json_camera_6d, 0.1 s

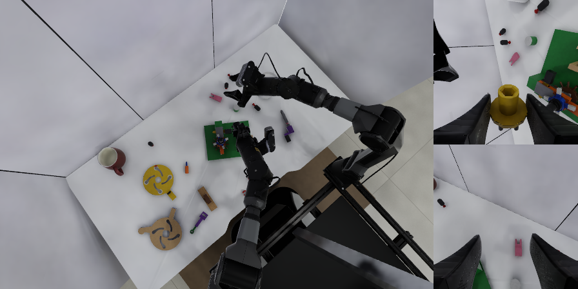R 49 -202 829, -77 -16 62, 35 -91 20, 55. L 75 -50 827, -22 -61 76, 23 73 65, 39. Camera 1022, 0 -20 -98
{"right": {"position": [0.049, -0.202, 0.829], "rotation": [-0.539, -0.375, -0.754, 0.351, -0.914, 0.204], "gripper": 0.055}, "left": {"position": [0.075, -0.050, 0.827], "rotation": [0.949, -0.316, 0.024, 0.225, 0.725, 0.650], "gripper": 0.039}}

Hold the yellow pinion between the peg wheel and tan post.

{"right": {"position": [0.049, -0.202, 0.829], "rotation": [-0.539, -0.375, -0.754, 0.351, -0.914, 0.204], "gripper": 0.055}, "left": {"position": [0.072, -0.025, 0.900], "rotation": [0.951, -0.283, 0.128, 0.172, 0.823, 0.541], "gripper": 0.028}}
